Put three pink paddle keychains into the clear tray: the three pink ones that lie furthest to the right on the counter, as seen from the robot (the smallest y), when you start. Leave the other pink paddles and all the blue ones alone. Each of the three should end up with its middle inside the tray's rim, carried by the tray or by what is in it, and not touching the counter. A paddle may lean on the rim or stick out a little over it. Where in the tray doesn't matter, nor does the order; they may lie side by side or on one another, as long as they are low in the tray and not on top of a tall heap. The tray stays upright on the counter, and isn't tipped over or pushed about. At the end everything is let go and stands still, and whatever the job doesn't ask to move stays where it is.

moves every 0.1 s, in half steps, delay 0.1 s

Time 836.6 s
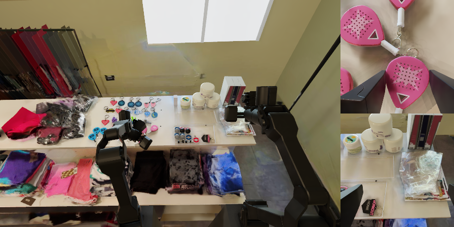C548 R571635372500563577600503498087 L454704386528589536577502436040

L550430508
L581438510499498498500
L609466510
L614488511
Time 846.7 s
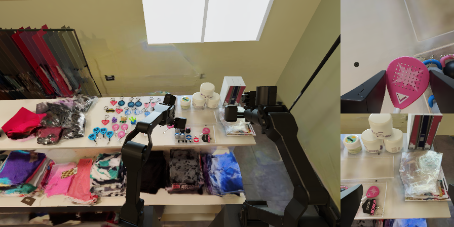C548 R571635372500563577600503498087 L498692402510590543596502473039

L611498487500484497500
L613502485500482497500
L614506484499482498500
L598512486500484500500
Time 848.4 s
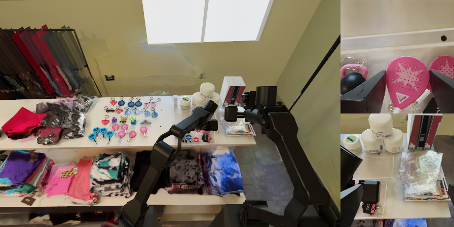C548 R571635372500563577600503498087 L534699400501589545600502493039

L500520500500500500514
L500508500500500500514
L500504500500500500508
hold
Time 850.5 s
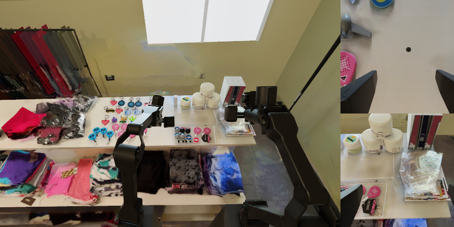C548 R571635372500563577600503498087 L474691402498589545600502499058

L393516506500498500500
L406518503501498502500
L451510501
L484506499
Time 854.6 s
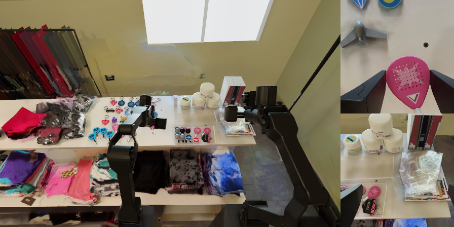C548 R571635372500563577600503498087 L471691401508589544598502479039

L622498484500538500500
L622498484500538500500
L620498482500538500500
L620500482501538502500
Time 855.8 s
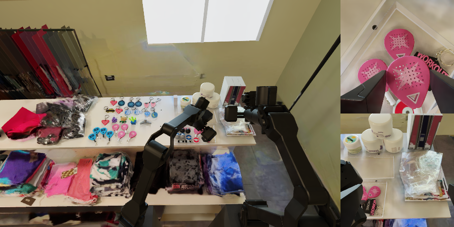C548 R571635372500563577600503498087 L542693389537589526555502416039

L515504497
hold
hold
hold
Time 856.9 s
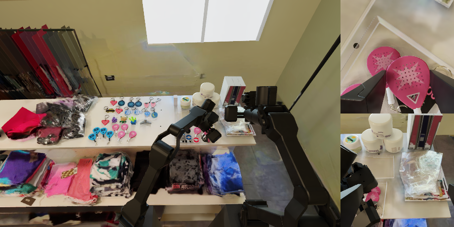C548 R571635372500563577600503498087 L549699390538589524551502414039

L500520500500500500514
L498506501500500500513
L498500501500500500508
hold
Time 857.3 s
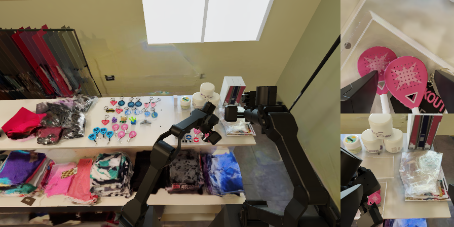C548 R571635372500563577600503498087 L549702390538589524551502414052

hold
hold
hold
L495470496
L491440494
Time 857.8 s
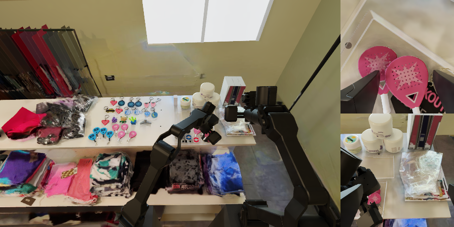C548 R571635372500563577600503498087 L549702390538589524551502414052

L477412485
L461402476
L459416473500500500534
L461428476500500500534
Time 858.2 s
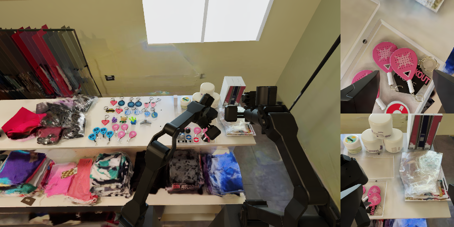C548 R571635372500563577600503498087 L544685387538589524551502414059

L477464485500500500521
L492488496
hold
hold
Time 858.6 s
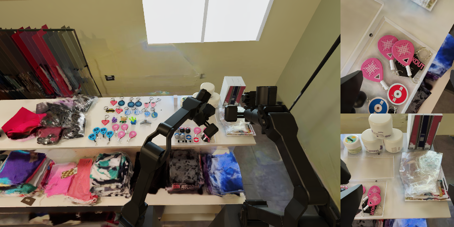C548 R571635372500563577600503498087 L540678385538589524551502414087

hold
hold
hold
hold
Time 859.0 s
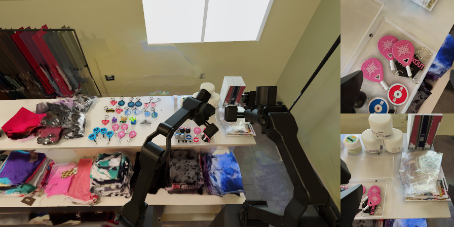C548 R571635372500563577600503498087 L540678385538589524551502414086

hold
hold
hold
hold
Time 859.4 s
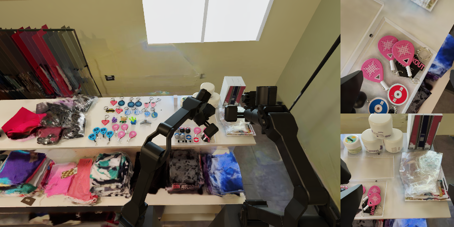C548 R571635372500563577600503498087 L540678385538589524551502414086

hold
hold
hold
hold
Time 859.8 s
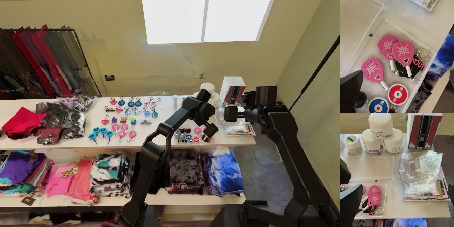C548 R571635372500563577600503498087 L540678385538589524551502414086

done
